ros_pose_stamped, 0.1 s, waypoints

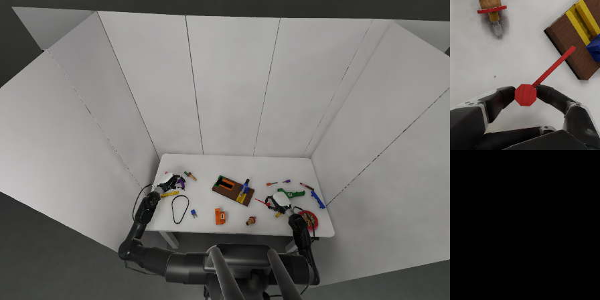R 381 -224 87, 14 41 -90, 88 37 30, 19, tips -7 129 176, -6 170 176, -9 119 108, -35 125 113, -59 129 105. L 474 306 156, 6 -71 -70, 97 -12 20, 29, tips 8 124 181, 8 176 179, 12 121 112, 39 124 115, 64 129 106. Camera -107 55 1200, 64 -1 -77, 1 -100 1
right_pose: {position: {x: 0.3810, y: -0.2244, z: 0.0871}, orientation: {x: -0.517, y: -0.827, z: -0.214, w: 0.050}}
right_gripper: {position: 0.0193}
right_thumb: {thumb_x: -0.0074, thumb_y: 0.1294, thumb_z: 0.1756}
right_index: {index_x: -0.0056, index_y: 0.1704, index_z: 0.1760}
right_middle: {middle_x: -0.0089, middle_y: 0.1188, middle_z: 0.1085}
right_ring: {ring_x: -0.0345, ring_y: 0.1251, ring_z: 0.1130}
right_little: {little_x: -0.0587, little_y: 0.1288, little_z: 0.1054}
left_pose: {position: {x: 0.4738, y: 0.3059, z: 0.1565}, orientation: {x: 0.716, y: 0.581, z: -0.220, w: 0.320}}
left_gripper: {position: 0.0292}
left_thumb: {thumb_x: 0.0079, thumb_y: 0.1237, thumb_z: 0.1806}
left_index: {index_x: 0.0079, index_y: 0.1760, index_z: 0.1788}
left_middle: {middle_x: 0.0118, middle_y: 0.1214, middle_z: 0.1120}
left_ring: {ring_x: 0.0389, ring_y: 0.1244, ring_z: 0.1152}
left_little: {little_x: 0.0640, little_y: 0.1291, little_z: 0.1058}

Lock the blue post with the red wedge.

right_pose: {position: {x: 0.3352, y: -0.1758, z: 0.1099}, orientation: {x: -0.410, y: -0.866, z: -0.285, w: -0.022}}
right_gripper: {position: 0.0000}
right_thumb: {thumb_x: -0.0074, thumb_y: 0.1293, thumb_z: 0.1757}
right_middle: {middle_x: -0.0089, middle_y: 0.1188, middle_z: 0.1084}
right_ring: {ring_x: -0.0345, ring_y: 0.1251, ring_z: 0.1129}
left_pose: {position: {x: 0.4737, y: 0.3065, z: 0.1567}, orientation: {x: 0.714, y: 0.582, z: -0.222, w: 0.320}}
left_gripper: {position: 0.0337}
left_thumb: {thumb_x: 0.0076, thumb_y: 0.1254, thumb_z: 0.1801}
left_index: {index_x: 0.0077, index_y: 0.1746, index_z: 0.1784}
